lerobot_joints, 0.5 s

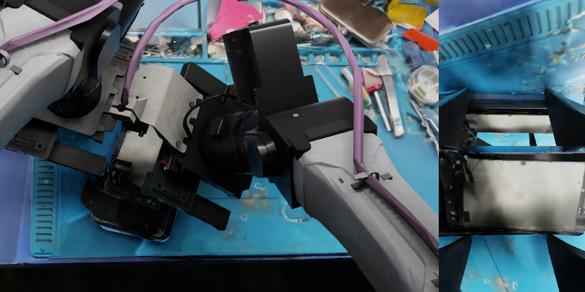R joints 16 100 59 -30 -26 -50, 319 -98 24, 16 50 -85, 94 -33 -1, 87. L joints -30 129 101 -63 0 -101, 361 -6 17, 0 1 -100, 95 -32 0, 86. Camera 124 -4 802, 27 -15 -95, -4 -99 14
{"right_j1.pos": 15.7, "right_j2.pos": 100.1, "right_j3.pos": 58.7, "right_j4.pos": -29.7, "right_j5.pos": -26.0, "right_j6.pos": -50.5, "right_grip.pos": 100, "left_j1.pos": -29.7, "left_j2.pos": 128.6, "left_j3.pos": 101.3, "left_j4.pos": -63.0, "left_j5.pos": -0.5, "left_j6.pos": -101.0, "left_grip.pos": 99}

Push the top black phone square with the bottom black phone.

{"right_j1.pos": 6.8, "right_j2.pos": 92.2, "right_j3.pos": 61.2, "right_j4.pos": -44.4, "right_j5.pos": -28.8, "right_j6.pos": -60.6, "right_grip.pos": 99, "left_j1.pos": -25.7, "left_j2.pos": 128.2, "left_j3.pos": 111.1, "left_j4.pos": -73.2, "left_j5.pos": -0.3, "left_j6.pos": -96.6, "left_grip.pos": 100}
